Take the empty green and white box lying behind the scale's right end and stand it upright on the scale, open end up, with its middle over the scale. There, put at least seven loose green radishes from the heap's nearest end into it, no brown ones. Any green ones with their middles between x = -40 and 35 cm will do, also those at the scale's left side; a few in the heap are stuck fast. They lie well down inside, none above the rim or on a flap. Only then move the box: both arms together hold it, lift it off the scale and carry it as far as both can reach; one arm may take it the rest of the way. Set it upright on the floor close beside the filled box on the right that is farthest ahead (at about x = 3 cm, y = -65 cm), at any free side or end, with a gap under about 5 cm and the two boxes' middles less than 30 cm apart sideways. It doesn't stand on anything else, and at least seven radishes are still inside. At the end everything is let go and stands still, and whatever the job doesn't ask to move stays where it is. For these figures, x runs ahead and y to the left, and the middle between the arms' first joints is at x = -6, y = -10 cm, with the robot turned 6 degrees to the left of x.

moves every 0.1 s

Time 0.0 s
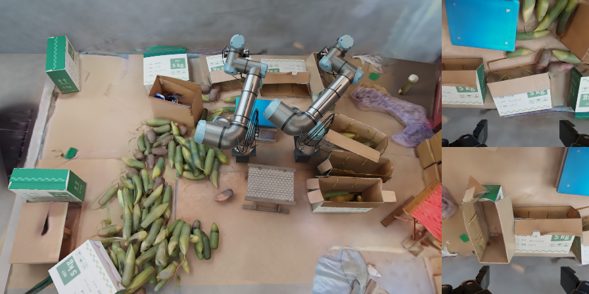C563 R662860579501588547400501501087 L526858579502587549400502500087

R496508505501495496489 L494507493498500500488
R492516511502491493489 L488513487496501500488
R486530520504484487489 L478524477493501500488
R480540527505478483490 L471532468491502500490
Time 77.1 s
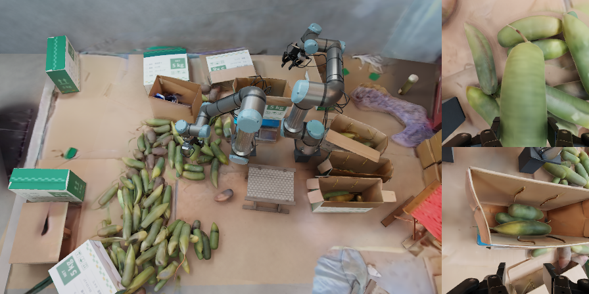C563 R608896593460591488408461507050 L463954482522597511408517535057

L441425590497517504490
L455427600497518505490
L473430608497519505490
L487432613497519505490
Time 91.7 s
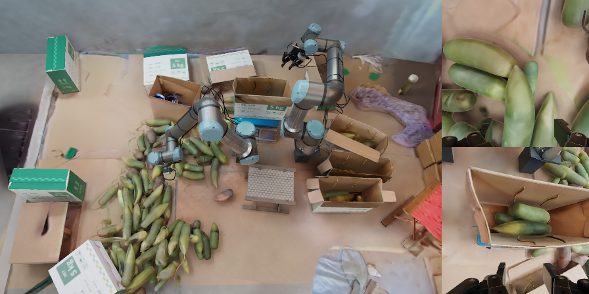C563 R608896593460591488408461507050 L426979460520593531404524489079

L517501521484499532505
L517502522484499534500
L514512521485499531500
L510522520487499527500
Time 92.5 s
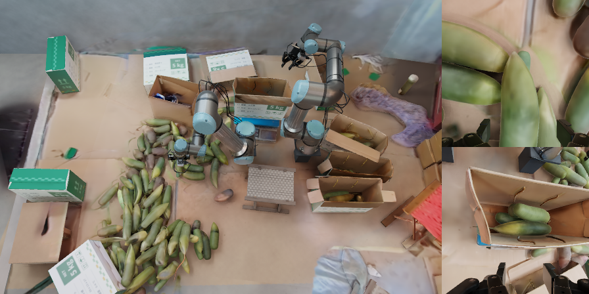C563 R608896593460591488408461507050 L430990468482598513402483488082

L495533505
L495528504
L496519502
L497512502
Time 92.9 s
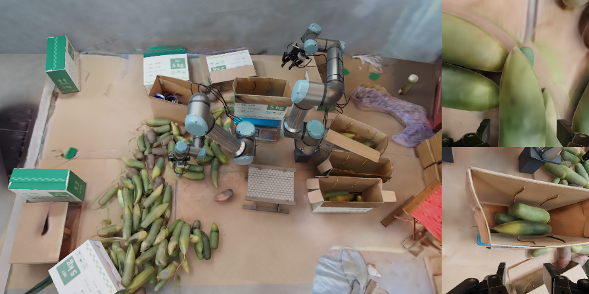C563 R608896593460591488408461507050 L429997469481597513402483488082

L498507501500500500460
L499503501500500500460
L500501500500500500460
hold
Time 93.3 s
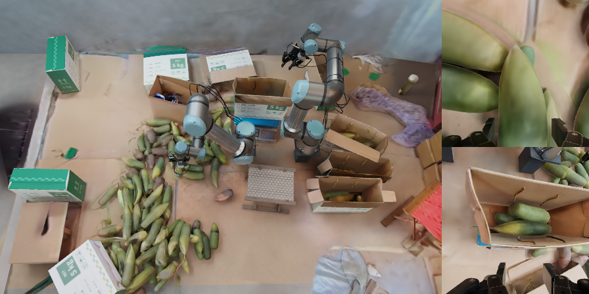C563 R608896593460591488408461507050 L429998469481597513402483488064

L500500500500500501460
L499500500500500501460
L500500500
L500500500500500500500
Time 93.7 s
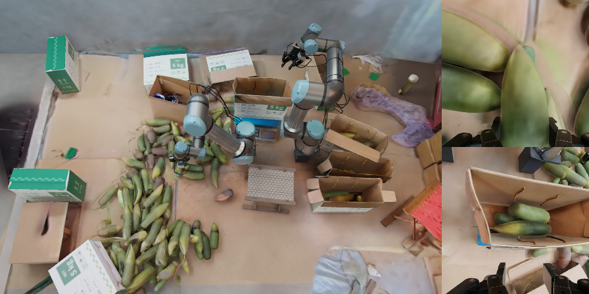C563 R608896593460591488408461507050 L429998469481597513402483488056

L500500500500500500514
hold
hold
L502483499500500499460
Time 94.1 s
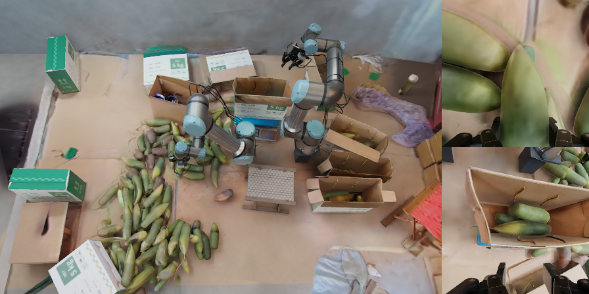C563 R608896593460591488408461507050 L429998469481597513402483488063

L504467498500500499460
L506437497500500500460
L508414496500500500460
L510397509500503500460
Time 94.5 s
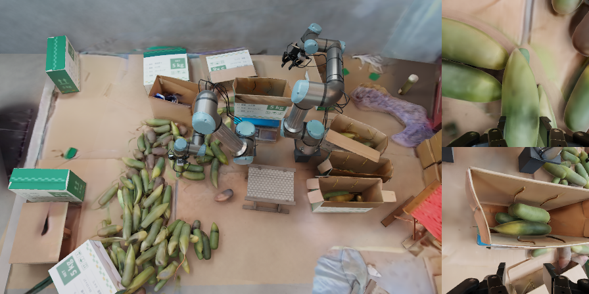C563 R608896593460591488408461507050 L430986469482597513402483488037

L500500500500500500460
L500500500500500500471
L499521497500499500470
L499517497500499500475
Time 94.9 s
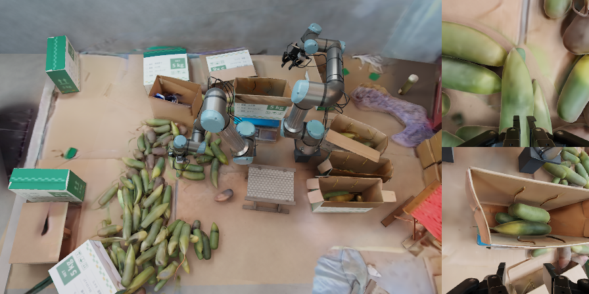C563 R608896593460591488408461507050 L430981470482598513402483489007

L500509497500499500488
L500504498
L500502499
hold
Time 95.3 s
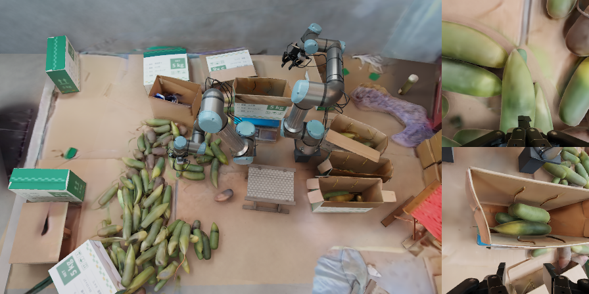C563 R608896593460591488408461507050 L430982469482598513402483488000

hold
hold
hold
L500499500500500500540
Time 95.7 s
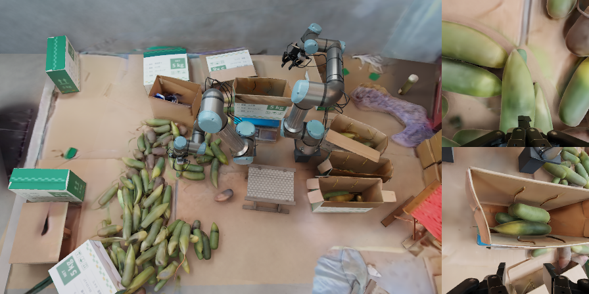C563 R608896593460591488408461507050 L430983469482597513402483488000

L500500500500500500540
L500500500500500500540
L500500500500500500540
L500500500500500500540
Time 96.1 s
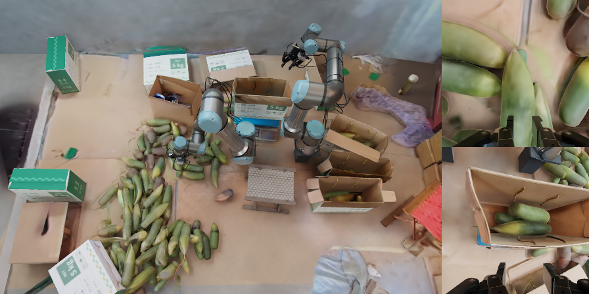C563 R608896593460591488408461507050 L430983469482597513402483488033

L500500500500500500540
L500500500500500500540
L500500500500500500540
L500500500500500500534
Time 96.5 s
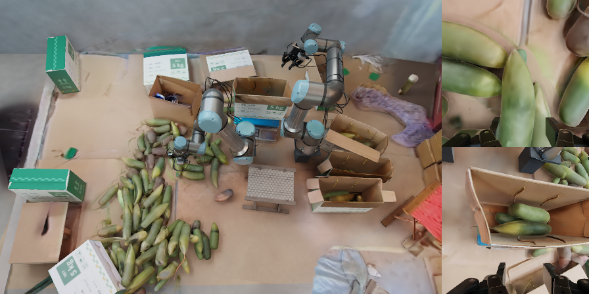C563 R608896593460591488408461507050 L430983469482597513402483488066

L500500500500500500521
L500500500500500500506
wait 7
L499511499500501498500
L499522498500501496500
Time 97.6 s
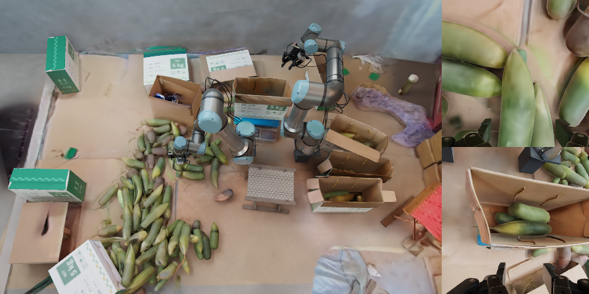C563 R608896593460591488408461507050 L430983469482598513402484488080

L498532498500501496500
L498538500501501496500
L497535501
L497531502
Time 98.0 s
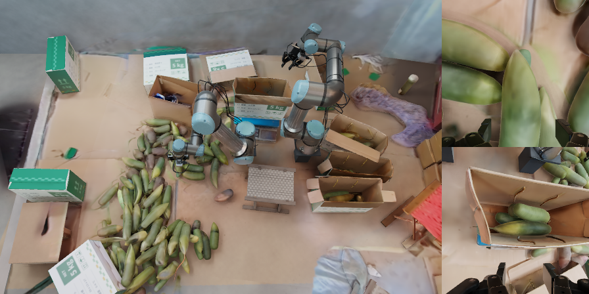C563 R608896593460591488408461507050 L429991469485598513402487489080

L497527502
L497523503
L498517502
L498511502
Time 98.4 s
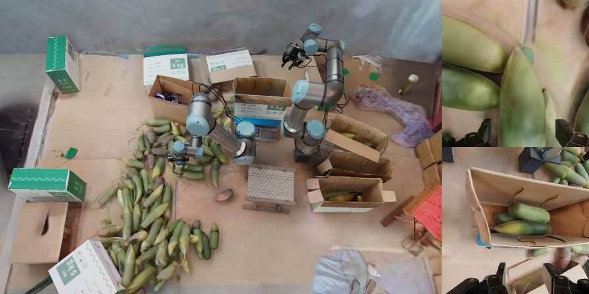C563 R608896593460591488408461507050 L429997469486598513401487489080

L499506502500500500460
L499503501500500500460
L500502501500500500460
hold
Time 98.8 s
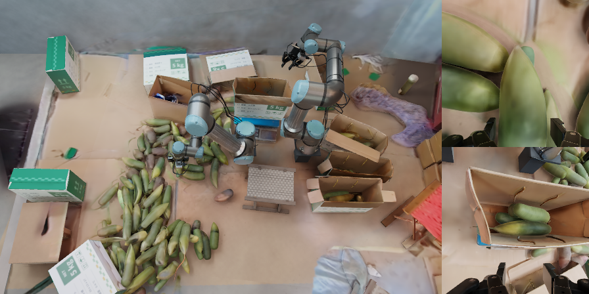C563 R608896593460591488408461507050 L428998469486598513401487489063

L500501501500500500460
L499500501500500500460
L500500501500500500460
L500500500500500500460
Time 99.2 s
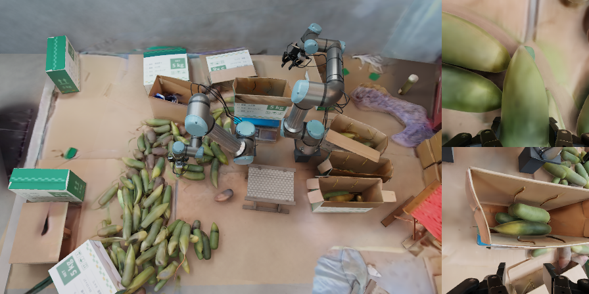C563 R608896593460591488408461507050 L428998469486598513401487489057

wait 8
L501483499
L502466498
L504437497
L506413496
L508396510500503500490
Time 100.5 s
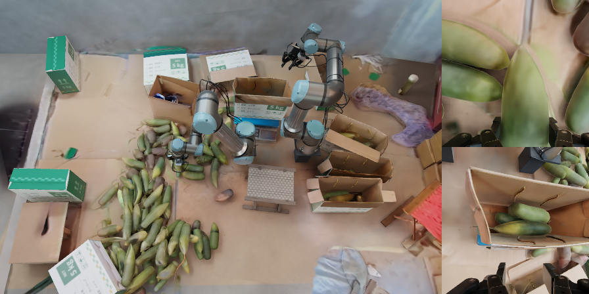C563 R608896593460591488408461507050 L429986469486598513401488489057

L510386524499506499490
L511392551499512499490
L511400573498516498490
L514410591498520498490
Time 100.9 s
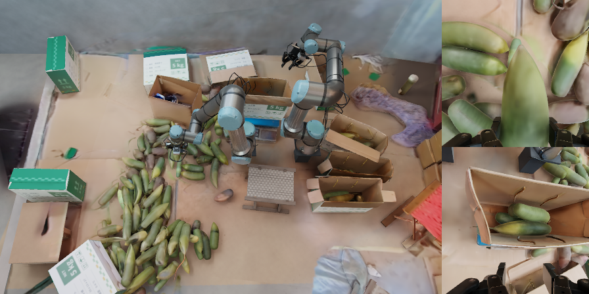C563 R608896593460591488408461507050 L431960479488598513401489497057

L517418602498522498490
L524424607497523498490
L529428609497524498490
L537431610497525498490
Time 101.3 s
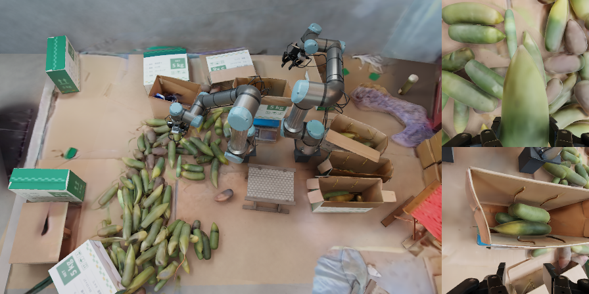C563 R608896593460591488408461507050 L436941505493599513402491516057

L543433609497526498490
L552436607497526499490
L559438605497527499490
L567441602496527499490
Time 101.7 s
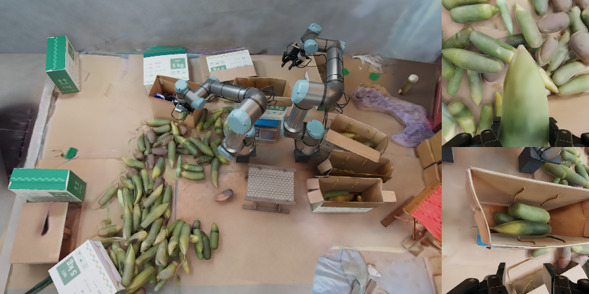C563 R608896593460591488408461507050 L447926531497599512408493537057

L573444600496527499490
L580449596496528499490
L586453593496528500490
L594458587496529500490
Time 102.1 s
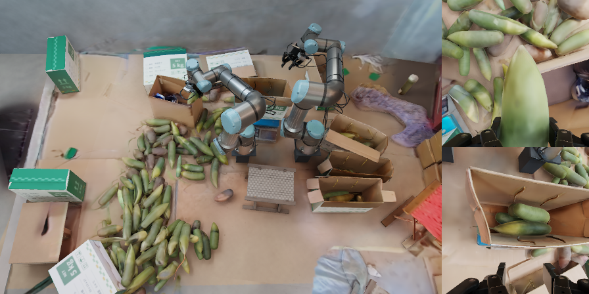C563 R608896593460591488408461507050 L466914555500600508419495558057

L600463582496529500490
L608470574496529501490
L614476567496530501490
L620482556496530501490
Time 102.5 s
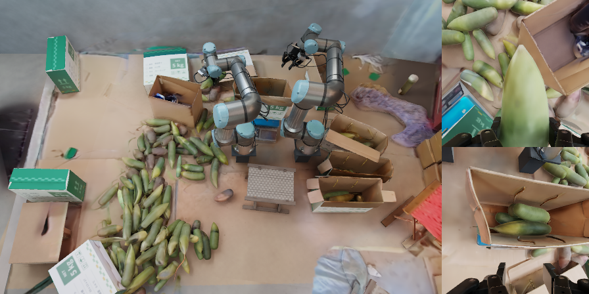C563 R608896593460591488408461507050 L492906574501600505435497576057

L625487547496531502490
L629491533497532502490
L632494521497533502490
L633496504498534501490
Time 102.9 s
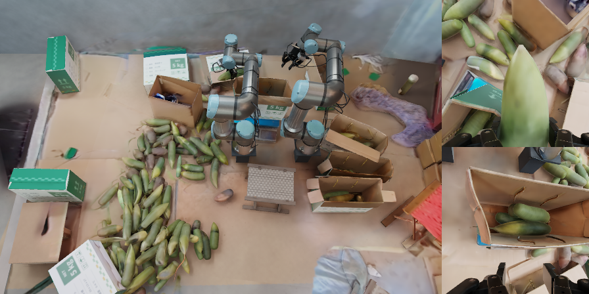C563 R608896593460591488408461507050 L523904583501600501458499591057

L633497490498536501490
L624498475499535501490
L616499464499534501490
L595500463500529501490
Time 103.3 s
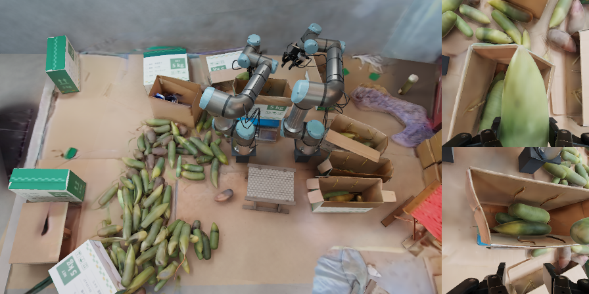C563 R608896593460591488408461507050 L554904579500600500486500599057

L577500465500524500490
L551500474500517500490
L531500483500510500490
L516500490500506500490
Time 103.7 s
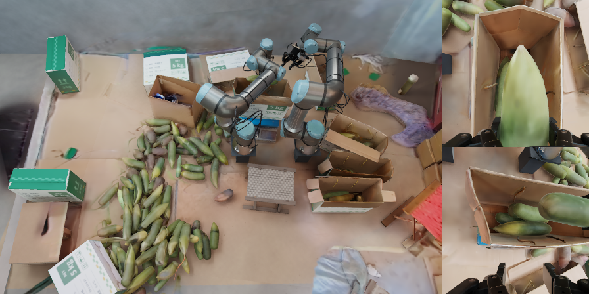C563 R608896593460591488408461507050 L568904572500600500502500600057

L507500494
L503500497
L500500498
hold
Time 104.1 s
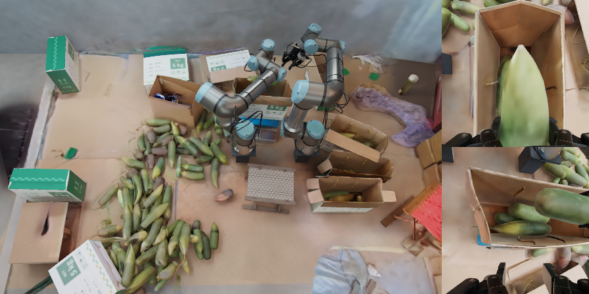C563 R608896593460591488408461507050 L570904571500600500504500600057

hold
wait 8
L505515503504500500490
L510531506508500500490
L514550510513500500490
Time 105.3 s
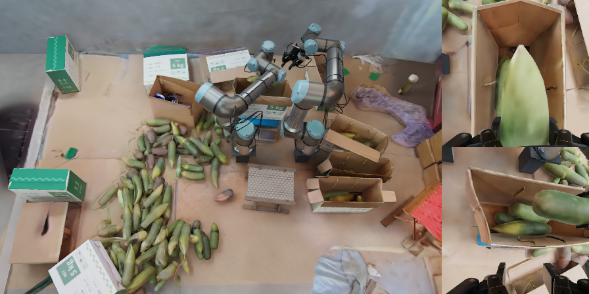C563 R608896593460591488408461507050 L570907572500600503504497600057

L517564512517500499490
L514572509515500499490
L511576506511500499490
L507574503507500500490
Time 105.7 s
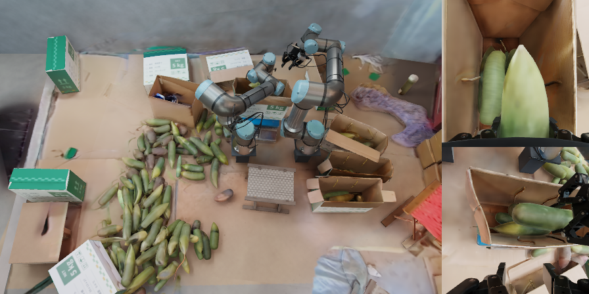C563 R608896593460591488408461507050 L574923574501599515504485599057

L503572500504500500490
L501559499
L500548499
L500537499
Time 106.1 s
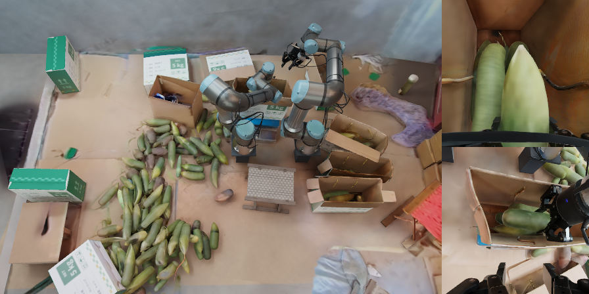C563 R608896593460591488408461507050 L574938575501598517504483598057

L500530499
L500521499
L500513499
L500508499
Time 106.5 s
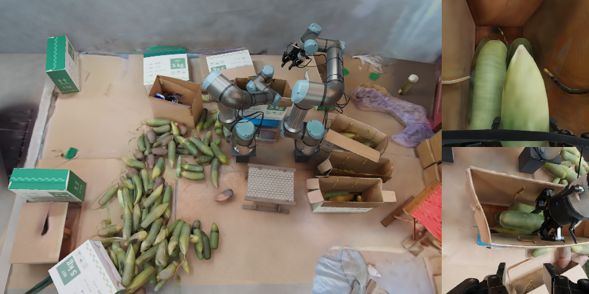C563 R608896593460591488408461507050 L574944575501598518504482598057

L500504499
L500503499
hold
hold
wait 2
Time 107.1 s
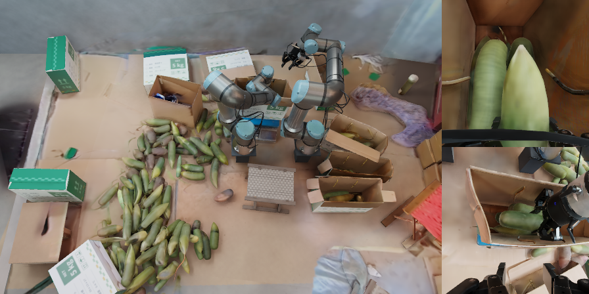C563 R608896593460591488408461507050 L574945574501598518504482598057

L500500500500500500514
L500500500500500500506
L500500500500500500506
L500499500500500500506
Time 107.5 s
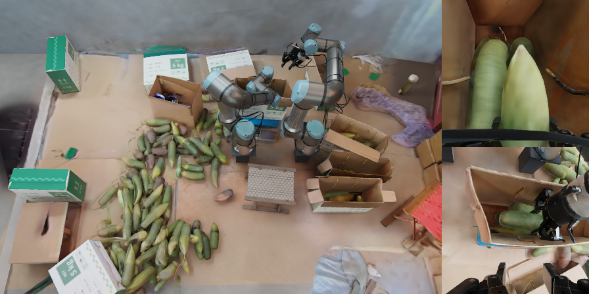C563 R608896593460591488408461507050 L574945574501598518504482598062

L500499500500500500506
hold
hold
hold
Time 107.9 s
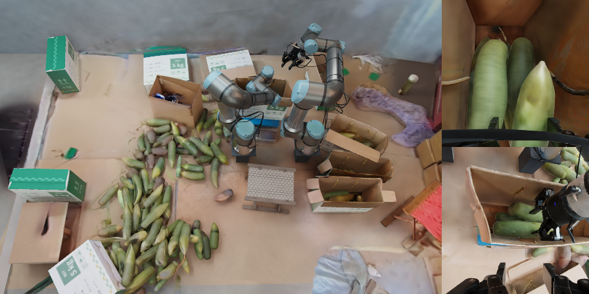C563 R608896593460591488408461507050 L574945574501598518504482598063

hold
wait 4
L501483501
L501466501
L501441501499500499500
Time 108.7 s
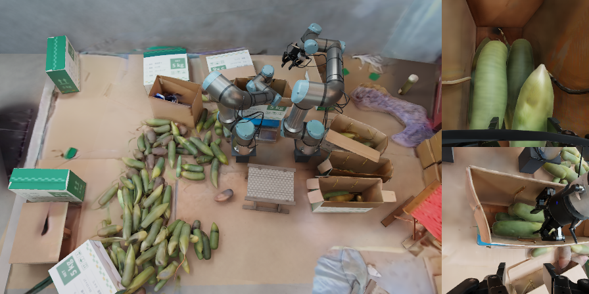C563 R608896593460591488408461507050 L574942574500598517504483598063

L501422501
L496409496494500493500
L492402492490501489500
L489411489488501486500
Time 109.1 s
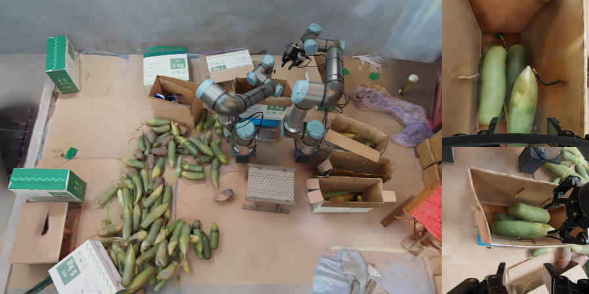C563 R608896593460591488408461507050 L574922574504599513503487599063

L488422488487501485500
L491444491490501489500
L494464494494501492500
L497479497497501496500
